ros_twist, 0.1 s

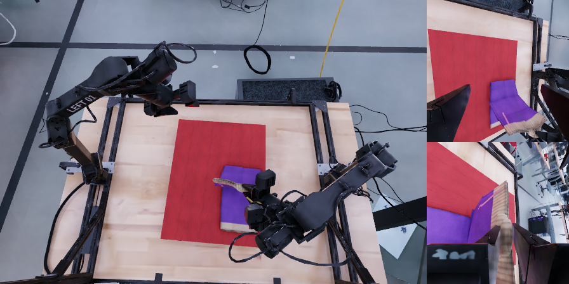R -95 -94 277, 57 61 -55, 69 0 72, 12. L 128 88 353, 14 -56 -82, -1 -83 56, 79. Camera -274 -15 1020, 40 2 -92, 3 -100 -1

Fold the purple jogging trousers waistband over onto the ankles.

right_twist: {linear: {x: -0.050, y: 0.006, z: -0.036}, angular: {x: 0.00, y: -0.09, z: -0.06}}
right_gripper: {position: 0.000}
left_twist: {linear: {x: 0.000, y: 0.000, z: 0.000}, angular: {x: 0.00, y: 0.00, z: 0.00}}
left_gripper: {position: 0.080}
